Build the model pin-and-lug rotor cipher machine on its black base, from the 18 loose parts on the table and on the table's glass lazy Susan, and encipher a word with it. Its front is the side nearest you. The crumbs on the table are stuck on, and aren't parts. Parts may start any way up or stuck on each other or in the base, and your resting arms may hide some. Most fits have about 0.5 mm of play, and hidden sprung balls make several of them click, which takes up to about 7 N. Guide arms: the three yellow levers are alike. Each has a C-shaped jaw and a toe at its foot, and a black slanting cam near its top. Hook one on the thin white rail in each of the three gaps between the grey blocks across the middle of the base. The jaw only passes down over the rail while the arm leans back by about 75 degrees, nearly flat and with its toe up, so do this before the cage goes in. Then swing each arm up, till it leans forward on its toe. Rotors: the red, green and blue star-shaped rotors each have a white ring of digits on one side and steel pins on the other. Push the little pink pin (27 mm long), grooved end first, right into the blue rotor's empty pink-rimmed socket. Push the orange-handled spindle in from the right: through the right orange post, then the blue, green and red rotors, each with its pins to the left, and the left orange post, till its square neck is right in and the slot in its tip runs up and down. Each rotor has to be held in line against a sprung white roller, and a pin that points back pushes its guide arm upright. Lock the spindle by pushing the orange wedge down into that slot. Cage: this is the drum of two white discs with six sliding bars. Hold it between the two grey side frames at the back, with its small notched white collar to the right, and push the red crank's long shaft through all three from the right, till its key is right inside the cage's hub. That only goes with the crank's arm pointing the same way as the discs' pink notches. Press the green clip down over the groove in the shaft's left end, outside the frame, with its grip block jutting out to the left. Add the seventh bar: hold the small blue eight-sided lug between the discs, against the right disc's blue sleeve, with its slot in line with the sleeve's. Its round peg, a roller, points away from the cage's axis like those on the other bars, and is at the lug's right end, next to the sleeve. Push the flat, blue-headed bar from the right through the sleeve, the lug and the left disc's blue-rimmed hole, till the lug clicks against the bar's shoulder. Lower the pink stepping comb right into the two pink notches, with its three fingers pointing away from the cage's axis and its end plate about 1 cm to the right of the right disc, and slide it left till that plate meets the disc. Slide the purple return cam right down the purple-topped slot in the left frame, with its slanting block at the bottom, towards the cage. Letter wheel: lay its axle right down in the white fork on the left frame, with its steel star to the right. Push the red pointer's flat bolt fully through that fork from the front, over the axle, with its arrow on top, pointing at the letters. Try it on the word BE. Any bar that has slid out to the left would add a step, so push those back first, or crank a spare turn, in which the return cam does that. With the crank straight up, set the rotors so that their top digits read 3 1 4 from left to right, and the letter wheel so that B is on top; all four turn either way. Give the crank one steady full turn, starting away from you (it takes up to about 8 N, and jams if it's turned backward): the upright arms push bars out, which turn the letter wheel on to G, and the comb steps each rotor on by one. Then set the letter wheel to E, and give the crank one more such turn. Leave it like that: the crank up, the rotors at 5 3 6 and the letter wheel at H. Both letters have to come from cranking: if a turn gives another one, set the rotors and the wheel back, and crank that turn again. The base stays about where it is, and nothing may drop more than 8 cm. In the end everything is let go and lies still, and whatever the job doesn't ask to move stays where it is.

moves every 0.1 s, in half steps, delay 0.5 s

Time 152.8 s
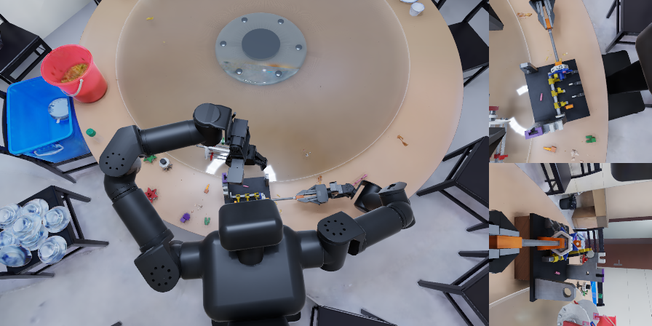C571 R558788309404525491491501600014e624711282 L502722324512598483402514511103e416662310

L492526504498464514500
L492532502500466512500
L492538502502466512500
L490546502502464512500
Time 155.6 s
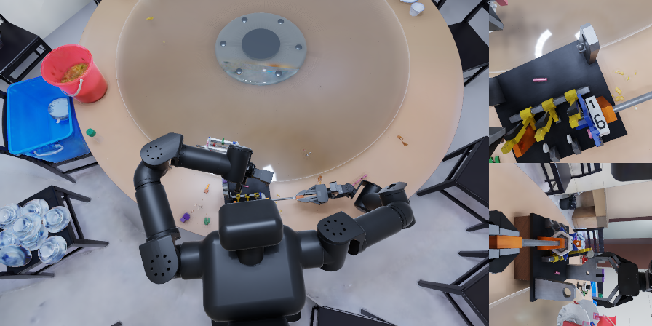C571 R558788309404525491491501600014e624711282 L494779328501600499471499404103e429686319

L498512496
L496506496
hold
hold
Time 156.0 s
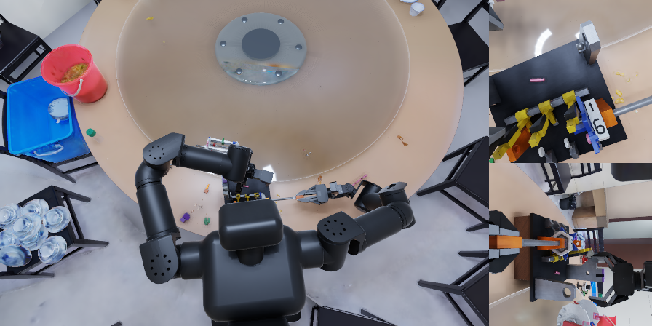C571 R558788309404525491491501600014e624711282 L495782328501600499473499404103e430687319

hold
hold
hold
hold
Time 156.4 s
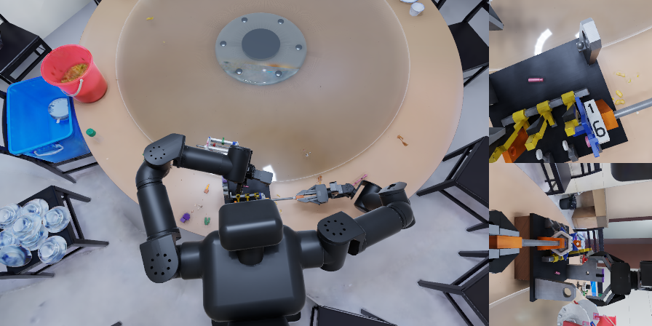C571 R558788309404525491491501600014e624711282 L495783328501600499474499403103e430689319

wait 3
L500512500500498500460
L500524500500498500460
L500520500500500500460
L502516500500502500460
L502516502500500500471
L502518500500500500484
L502514500
L502512500
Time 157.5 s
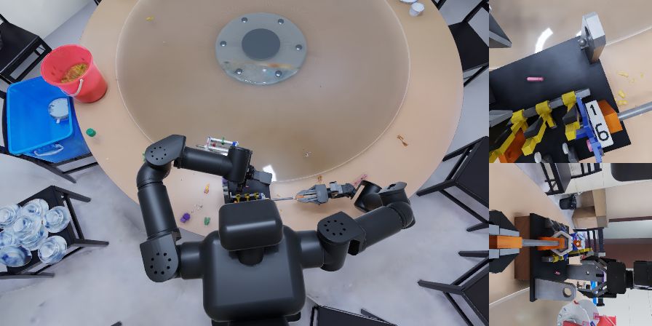C571 R558788309404525491491501600014e624711282 L494786328501600499475499403068e430690319

L502512502
L502512502
L502510502
L502506502
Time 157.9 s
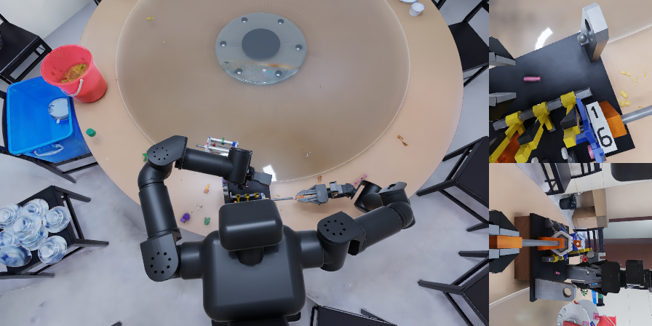C571 R558788309404525491491501600014e624711282 L494789328501600499474499403033e430692319

hold
hold
L504500502
hold
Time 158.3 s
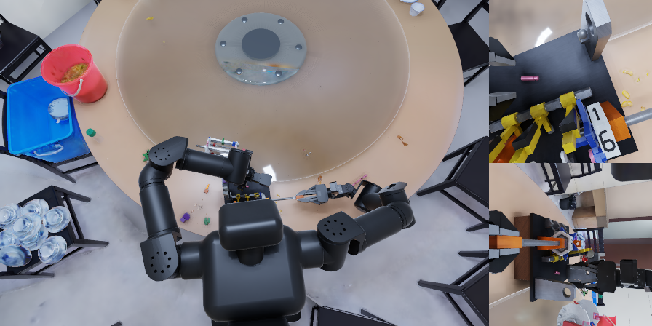C571 R558788309404525491491501600014e624711282 L494791328501600499474499403033e430694319

hold
hold
hold
L502514500
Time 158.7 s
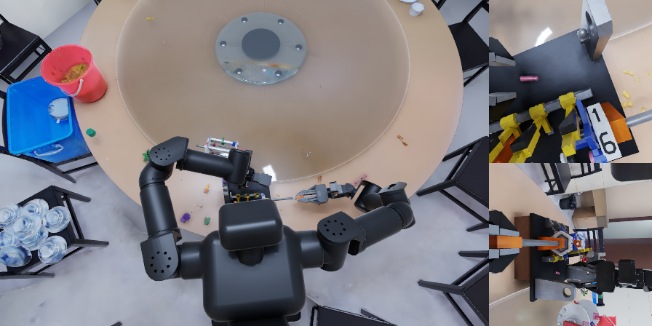C571 R558788309404525491491501600014e624711282 L494792328501600499474499403033e431694319

L502526500
L498530498
L498518498
L498514498
L498514500
L498516498
L498514498
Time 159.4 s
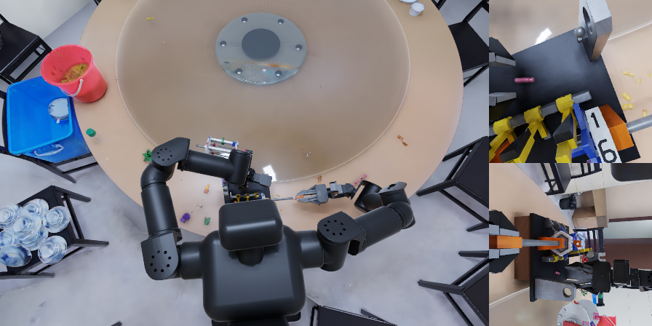C571 R558788309404525491491501600014e624711282 L495795328501600499474500403033e431696319

L498512498
L498512500e494518496
L500512500e494520496
L500508496
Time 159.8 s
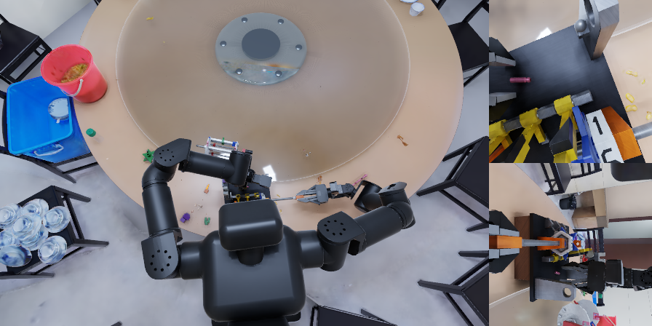C571 R558788309404525491491501600014e624711282 L495798328501600499474500403033e432698319

hold
hold
hold
L498500500500500500467
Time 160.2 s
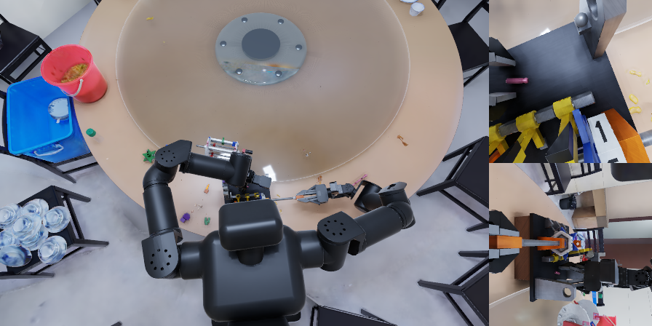C571 R558788309404525491491501600014e624711282 L495801328501600500474500404033e432700318

L498500500500500500467
L498498500500500500479
hold
L498498498500500500494
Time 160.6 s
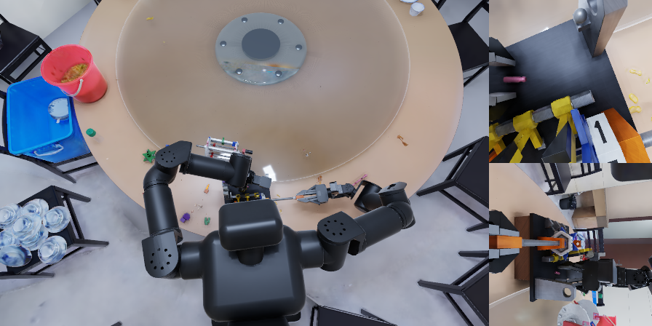C571 R558788309404525491491501600014e624711282 L495801328501600499474500403033e432701318

L500498498500500500494
L500498500500500500494
hold
hold
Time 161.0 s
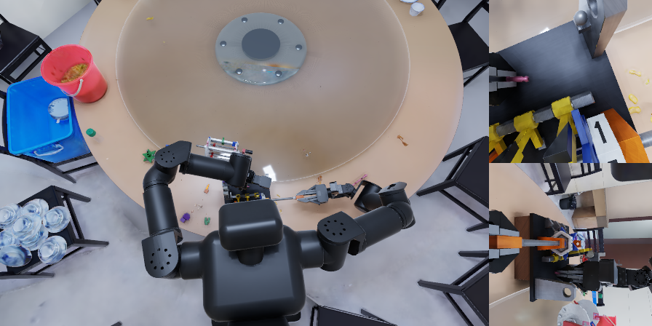C571 R558788309404525491491501600014e624711282 L495801328501600499474500403006e431701318

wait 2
L500480500
L500460500
L514434498500498488494
L528416491501496476494
L536408491503494466494
L540408487501494462494
L540412485501492462494
L541416481499492462494
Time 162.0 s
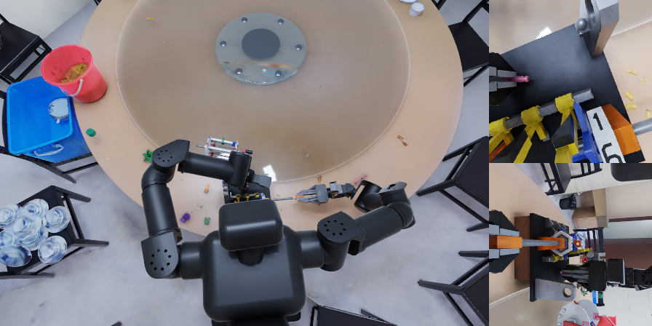C571 R558788309404525491491501600014e624711282 L495795327502600499474499403006e429698318

L541420477499490462494
L537422477499490464494
L535430459495486468494
L532434449495480470494
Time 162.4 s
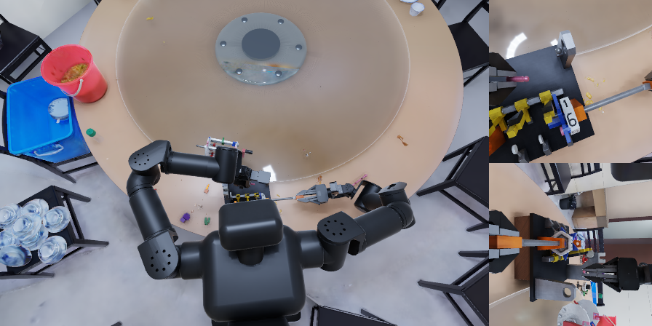C571 R558788309404525491491501600014e624711282 L502777325526597500479505402006e417695314

L512482444496482498494
L488526448497484524494
L483548456497488532494
L475558469499490536494
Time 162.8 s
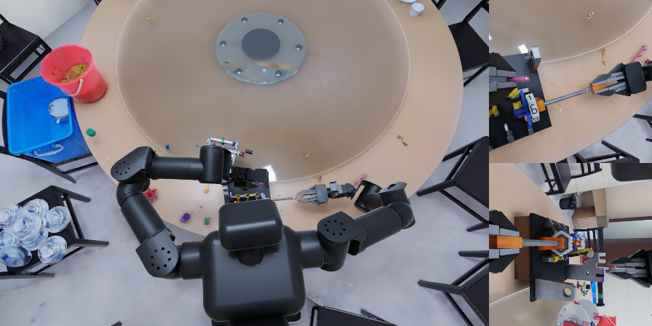C571 R558788309404525491491501600014e624711282 L510761319550586502489508401006e408698309

L471566475501492538494e565470532
L471564479501494536494e563472528
L478542489501496524494
L484536492501498518494
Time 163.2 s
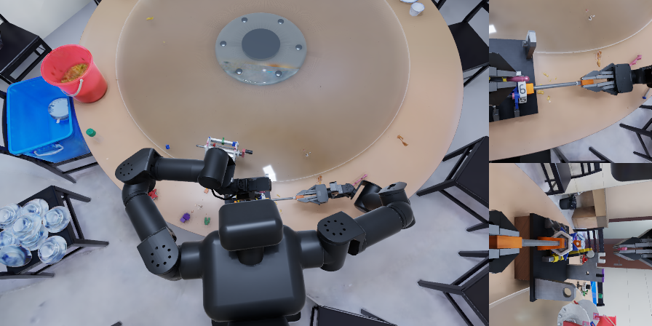C571 R558788309404525491491501600014e624711282 L511759308547588507503507400006e412701311

L484538494501496520494
L484536492501496520494
L488530494500498516494
L490522496500498510494
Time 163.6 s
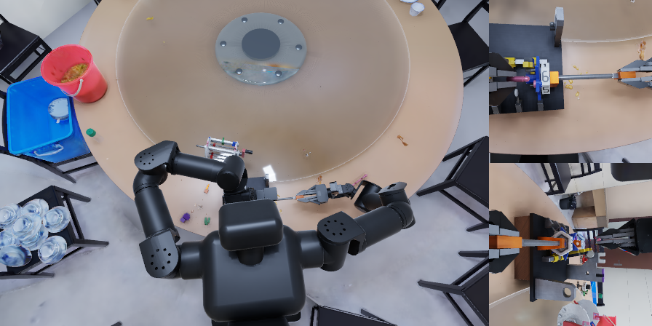C571 R558788309404525491491501600014e624711282 L506770303524597510507508401006e424697317

L494518500500498510494
L496516502500498510494
L496516504502498508494e516518500
L496516502502498508494e510522498
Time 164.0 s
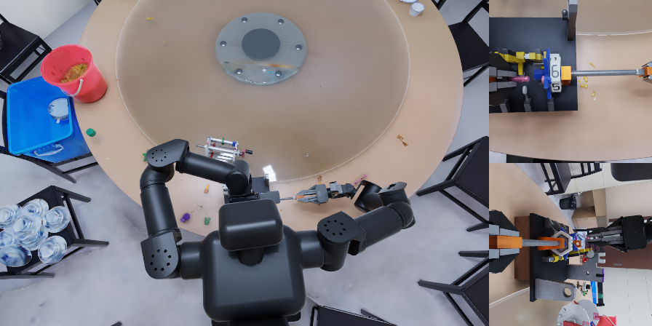C571 R558788309404525491491501600014e624711282 L503777302512599510508509401006e431697319

L500514496498500506494
L498514500500500506494
L496514500500498506494
L498508498
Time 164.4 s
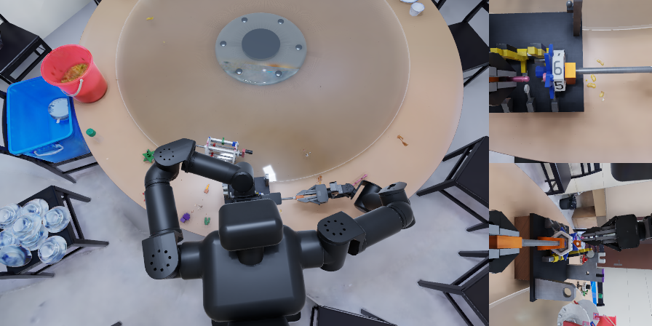C571 R558788309404525491491501600014e624711282 L502780302505599511509511401006e435697319

L498504500
L498504500e500510498
L498504502
hold
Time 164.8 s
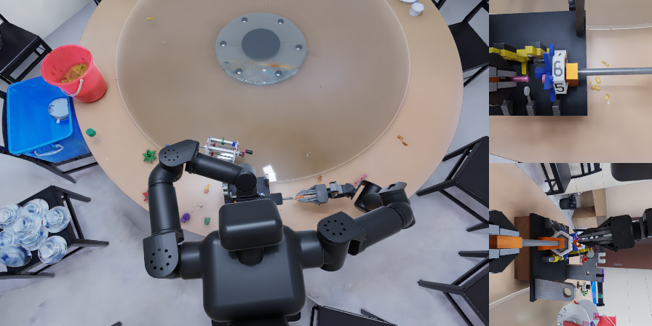C571 R558788309404525491491501600014e624711282 L502782302501599512509512401006e437699319

hold
hold
L510500502500502498494
L516500502
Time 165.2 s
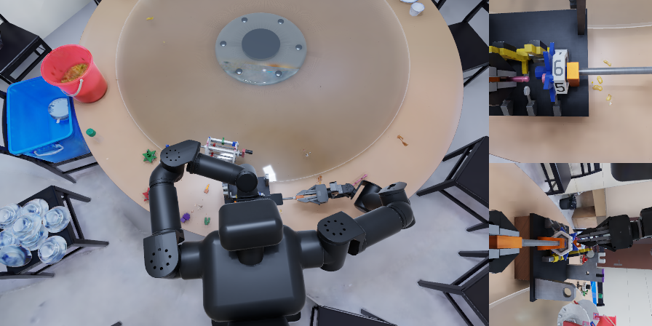C571 R558788309404525491491501600014e624711282 L502783302500599512509512401006e438700319

L516500500
L514500500500502496494
L512500500e500520496
L508500498
L508500498
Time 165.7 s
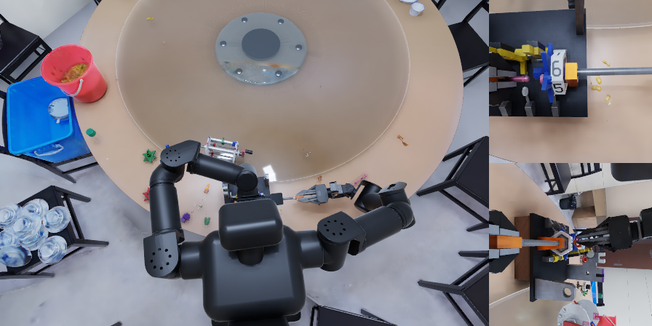C571 R558788309404525491491501600014e624711282 L503783302500599512509512401006e438701319

L510500500
L510500500
L512500500
L512500500
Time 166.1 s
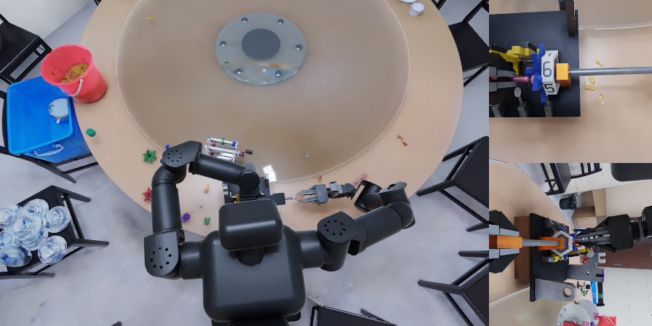C571 R558788309404525491491501600014e624711282 L505783302502599512508512401006e440702319

L512498500
L510498500
L508498498
L508496498
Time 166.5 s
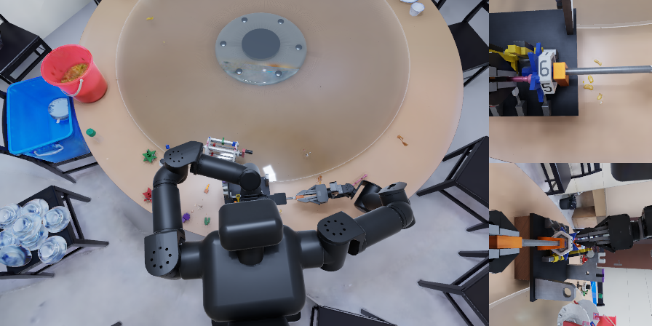C571 R558788309404525491491501600014e624711282 L506783302502599511508511401006e441703319

L506496498
L504498498
L504498498
L502498498
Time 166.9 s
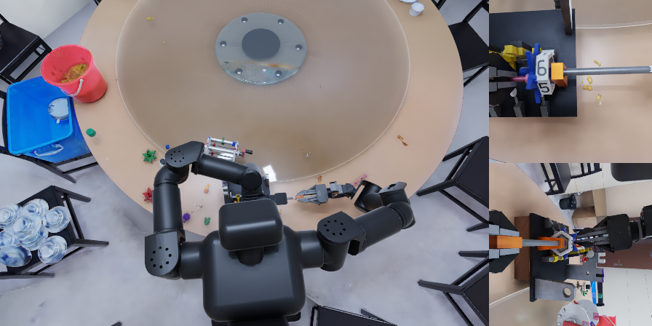C571 R558788309404525491491501600014e624711282 L507783303501599512508511401006e441703319

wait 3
L506500498
L508502500
L510502502
L512500502
L516500502
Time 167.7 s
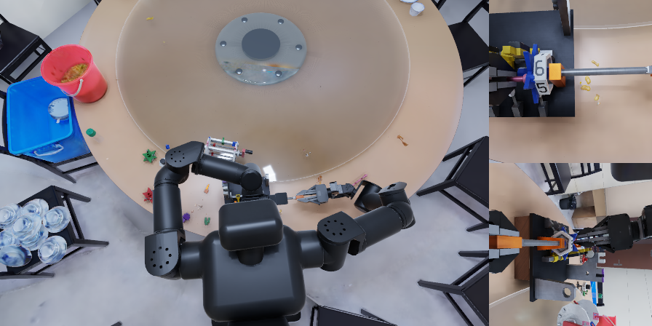C571 R558788309404525491491501600014e624711282 L507783303502599512508512401006e442703319

L516500502
L514500502e506512498
L510500502e502512498
L510500502
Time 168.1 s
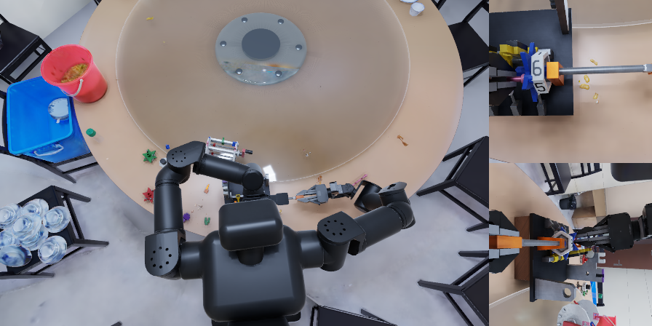C571 R558788309404525491490501600014e624711282 L508783302502599511508511401006e443703319

L508500504
L508498504
L508498504
L508498504
